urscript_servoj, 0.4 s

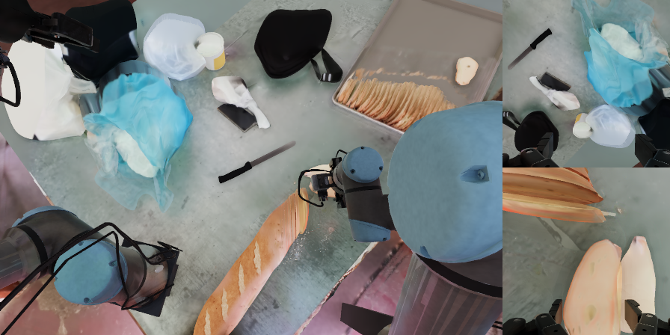R joints 107 -58 139 -181 -90 88, 369 -107 27, 16 5 -99, 93 32 17, 72. L joints 73 -126 113 -102 -82 -16, 369 424 539, 45 1 -89, -2 100 0, 88. Camera 60 -13 892, 35 19 -92, 22 -97 -11
servoj([1.8651, -1.0175, 2.4322, -3.1530, -1.5641, 1.5349]) # right
rq_move(47) # right
servoj([1.2776, -2.2062, 1.9666, -1.7827, -1.4323, -0.2818]) # left
rq_move(0) # left

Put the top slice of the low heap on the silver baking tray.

servoj([1.8656, -1.0179, 2.4346, -3.1539, -1.5646, 1.5373]) # right
rq_move(50) # right
